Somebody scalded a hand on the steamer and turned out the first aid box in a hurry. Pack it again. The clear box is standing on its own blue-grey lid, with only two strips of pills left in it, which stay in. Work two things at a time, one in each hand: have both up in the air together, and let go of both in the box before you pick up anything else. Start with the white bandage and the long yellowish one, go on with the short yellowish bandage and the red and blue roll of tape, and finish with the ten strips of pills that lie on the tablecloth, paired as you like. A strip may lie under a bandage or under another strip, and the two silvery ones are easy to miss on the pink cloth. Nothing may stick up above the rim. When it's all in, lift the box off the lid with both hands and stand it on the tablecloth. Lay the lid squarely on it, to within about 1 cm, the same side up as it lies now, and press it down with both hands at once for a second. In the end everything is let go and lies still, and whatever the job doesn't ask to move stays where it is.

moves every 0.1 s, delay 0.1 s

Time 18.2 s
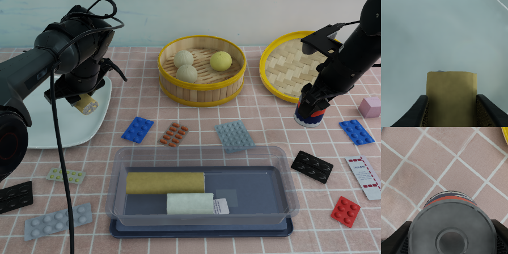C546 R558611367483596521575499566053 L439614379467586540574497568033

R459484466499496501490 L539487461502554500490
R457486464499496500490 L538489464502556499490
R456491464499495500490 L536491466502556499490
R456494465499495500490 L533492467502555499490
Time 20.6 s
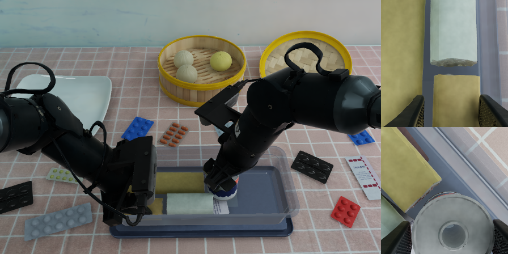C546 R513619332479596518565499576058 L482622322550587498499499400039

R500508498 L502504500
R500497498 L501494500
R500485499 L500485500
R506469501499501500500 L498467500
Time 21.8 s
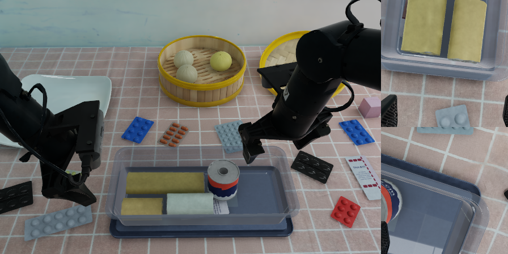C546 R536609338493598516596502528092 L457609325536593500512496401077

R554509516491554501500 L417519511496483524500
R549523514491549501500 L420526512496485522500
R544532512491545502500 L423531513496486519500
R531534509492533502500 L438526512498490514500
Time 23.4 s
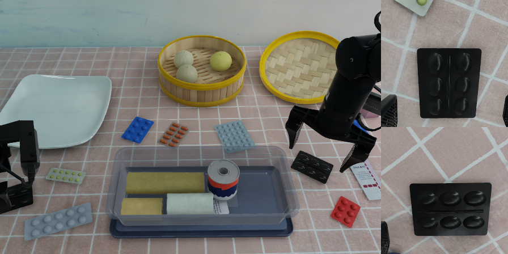C546 R559623346500600501584500446092 L416623330501600497536497407077

hold
R499510499 L500510500
R499520498500500499500 L499520500501499499500
R499526497 L500525499
R499528497 L501528497
R499522498 L503523496
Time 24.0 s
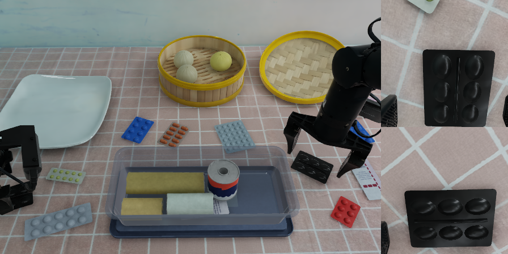C546 R559628346500600500583500444092 L415628331501600499537499407077

R499517498 L503518496
R499510498500498500460 L503512496498500499460
R499508497500498500460 L504508496498500499460
R499508497500498499460 L503508496499500499460
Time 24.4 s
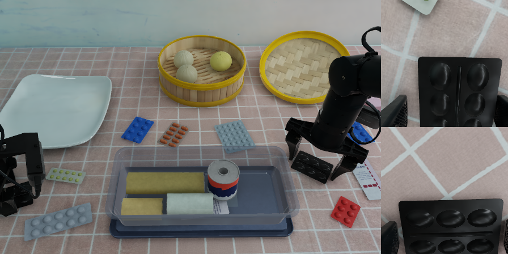C546 R559631346500600501583500444074 L415631331501600499537499407058

R499508497500499499460 L503508496499500499460
R498508497500499500460 L503508496499500499460
R499508497500498500460 L503508496499500499460
R499497497 L503497496
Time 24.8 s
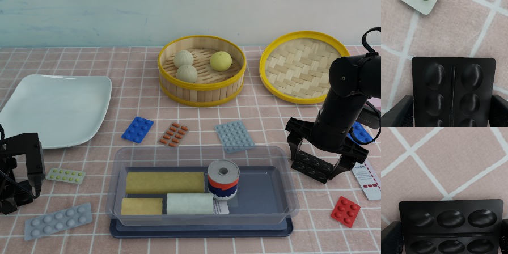C546 R559631346500600501583501444070 L415631331501600499537498407054

R499487496 L503486496
R499470496 L503470496
R499453496 L503453496
R498458498 L502460498
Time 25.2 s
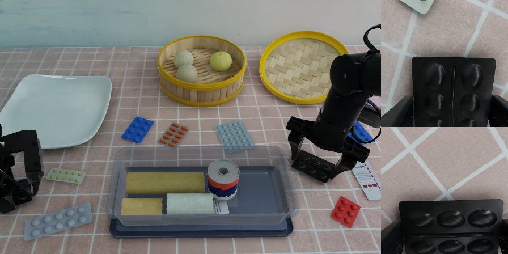C546 R560629346500600501583500444070 L416627330501600498537498407054

R498472499 L502476497
R499487498 L501490497
R499491498 L501494497
R498492498 L501494498
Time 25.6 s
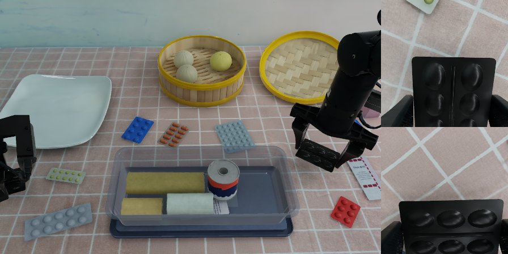C546 R559622346500600501583500444070 L416621330502600498537498407054

R498492498 L501494498
R499492499 L501495499
R500494500 L500496500
R500497500 L500498500
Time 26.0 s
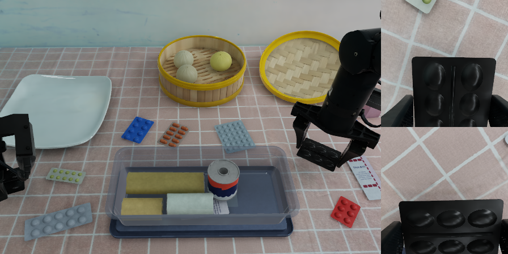C546 R559620346500600501583500445070 L416620330502600498537497407054

R500499500
hold
hold
R494486497505507501490 L517493499500495500490
R487472494510513503490 L534485498500490500490
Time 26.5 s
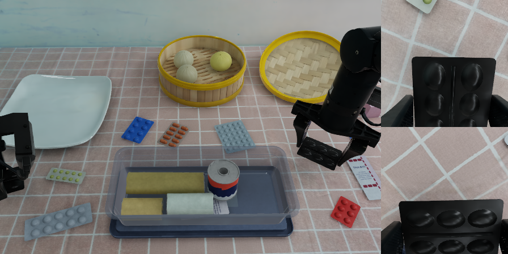C546 R559619346500600502583501445070 L416619330502600498538498408054

R475468486509524504490 L558478497501476499490
R466472480505533505490 L573474496503465498490
R455484472500543506490 L581475496503454496490
R448494465497549507490 L583478495503447495490
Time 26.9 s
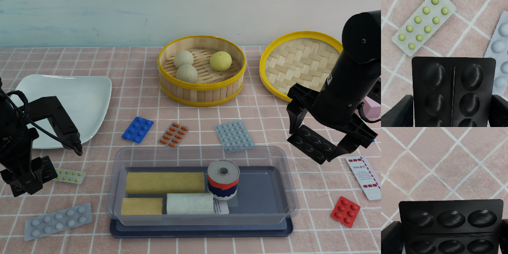C546 R550608342497599511566510426070 L435612329502600501562499421054

R449506463496546506490 L584486495502447494490
R452514464495540504490 L585492495502449494490
R467531476495525501490 L575504497500460495490
R480546486495514498490 L565515497499470496490
